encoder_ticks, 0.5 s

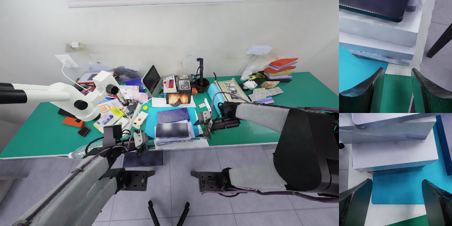R joints -7 98 49 -56 -59 -108, 238 -132 47, -2 87 -49, 100 3 1, 67. L joints 6 57 12 -17 63 60, 173 109 42, 30 -87 -40, -95 -32 -2, 38. Camera 56 2 562, 50 3 -87, 1 -100 -3
1963,3162,2601,1416,1375,822,67,2115,2697,2181,1860,2766,2731,38

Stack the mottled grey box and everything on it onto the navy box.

1965,3168,2602,1399,1375,809,66,2113,2689,2183,1837,2770,2729,37
